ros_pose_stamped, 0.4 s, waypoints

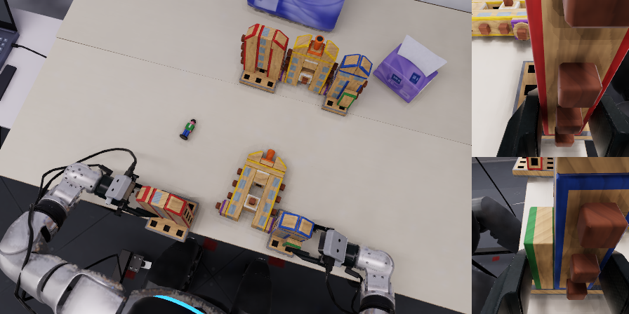R 245 -114 47, -9 94 -32, 100 9 -2, 47. L 174 190 57, 7 -94 -34, -99 -10 7, 31. Camera 137 -22 857, 26 12 -96, 43 -90 0
right_pose: {position: {x: 0.2453, y: -0.1138, z: 0.0471}, orientation: {x: -0.553, y: -0.597, z: -0.386, w: 0.435}}
right_gripper: {position: 0.0473}
left_pose: {position: {x: 0.1738, y: 0.1896, z: 0.0572}, orientation: {x: 0.620, y: -0.535, z: 0.407, w: 0.405}}
left_gripper: {position: 0.0314}

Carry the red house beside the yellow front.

right_pose: {position: {x: 0.2458, y: -0.1154, z: 0.0469}, orientation: {x: -0.550, y: -0.588, z: -0.394, w: 0.444}}
right_gripper: {position: 0.0037}
left_pose: {position: {x: 0.1737, y: 0.1896, z: 0.0571}, orientation: {x: 0.621, y: -0.534, z: 0.408, w: 0.404}}
left_gripper: {position: 0.0000}
